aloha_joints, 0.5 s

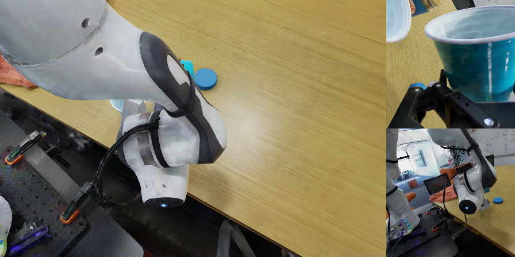R joints -23 32 -12 -136 106 99 -62, 528 -87 176, 75 63 -20, 32 -8 94, 76. Camera 212 -421 772, 34 29 -89, 64 -77 -1
[-0.397, 0.558, -0.213, -2.369, 1.847, 1.729, -1.083, 0.87]

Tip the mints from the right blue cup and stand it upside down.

[-0.387, 0.507, -0.216, -2.441, 1.851, 1.723, -1.366, 0.41]
